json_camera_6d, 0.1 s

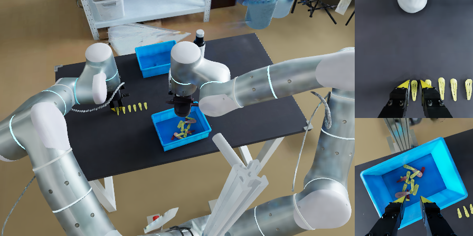R 23 -22 1187, -1 53 85, -100 -8 3, 29. L -291 -48 1307, 0 53 85, 98 -18 11, 19. Camera 1091, 0 -53 -85
{"right": {"position": [0.023, -0.022, 1.187], "rotation": [-0.085, 0.846, -0.527, -0.996, -0.079, 0.034], "gripper": 0.029}, "left": {"position": [-0.291, -0.048, 1.307], "rotation": [-0.211, -0.827, 0.522, 0.978, -0.181, 0.108], "gripper": 0.019}}

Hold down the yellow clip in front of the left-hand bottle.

{"right": {"position": [0.025, 0.000, 1.209], "rotation": [-0.085, 0.842, -0.532, -0.996, -0.071, 0.048], "gripper": 0.021}, "left": {"position": [-0.292, -0.046, 1.306], "rotation": [-0.202, -0.828, 0.524, 0.979, -0.173, 0.105], "gripper": 0.007}}
